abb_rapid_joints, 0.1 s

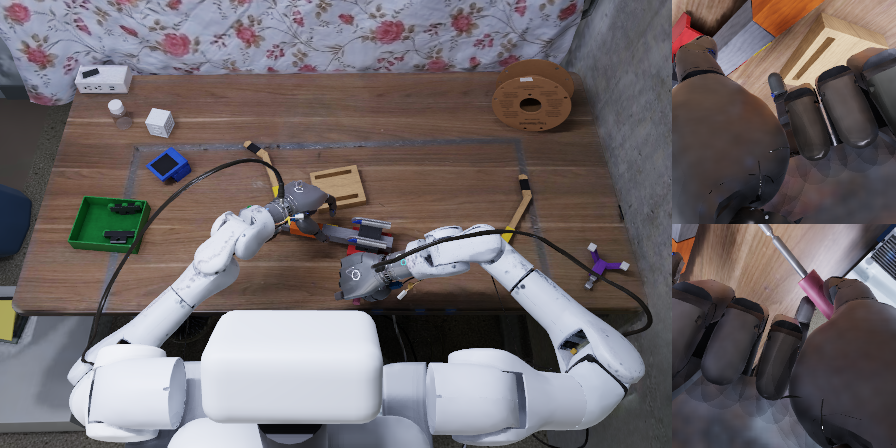R joints -45 -62 -28 -123 -61 58 20, 326 -82 72, 26 -3 -97, -20 -98 -3, 12, tips -49 -153 231, -48 -174 232, -23 -145 131, -4 -146 130, 13 -153 123. L joints 46 35 37 -117 51 10 -33, 491 -8 89, -5 -24 -97, 98 -18 -1, 55, tips -66 141 220, -66 206 219, -29 158 121, -10 158 117, 5 162 110. Camera -166 -42 1252, 50 1 -87, 1 -100 0
T_ROB_R: MoveAbsJ [-44.9,-61.5,-28.4,-123.2,-60.7,57.9,20.1], vmax, fine, tool0;
T_ROB_R: g_MoveTo 12.4;
T_ROB_R: Set_thumb [-49.0,-152.6,231.4];
T_ROB_R: Set_index [-48.3,-174.1,232.0];
T_ROB_R: Set_middle [-23.5,-145.0,131.4];
T_ROB_R: Set_ring [-3.5,-146.0,130.1];
T_ROB_R: Set_little [12.9,-153.1,123.2];
T_ROB_L: MoveAbsJ [45.9,35.0,36.6,-116.6,51.3,10.2,-33.0], vmax, fine, tool0;
T_ROB_L: g_MoveTo 55.1;
T_ROB_L: Set_thumb [-66.3,140.7,219.7];
T_ROB_L: Set_index [-66.4,206.0,218.7];
T_ROB_L: Set_middle [-28.5,157.9,121.0];
T_ROB_L: Set_ring [-10.3,158.2,117.2];
T_ROB_L: Set_little [4.6,162.3,110.1];

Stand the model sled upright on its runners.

T_ROB_R: MoveAbsJ [-44.8,-61.7,-28.5,-123.2,-60.7,57.8,20.0], vmax, fine, tool0;
T_ROB_R: g_MoveTo 0.0;
T_ROB_R: Set_index [-48.2,-174.0,232.0];
T_ROB_R: Set_little [12.9,-153.2,123.1];
T_ROB_L: MoveAbsJ [45.2,34.0,37.3,-115.5,51.4,9.8,-32.5], vmax, fine, tool0;
T_ROB_L: g_MoveTo 57.5;
T_ROB_L: Set_thumb [-66.3,140.8,219.7];
T_ROB_L: Set_index [-66.1,205.4,218.7];
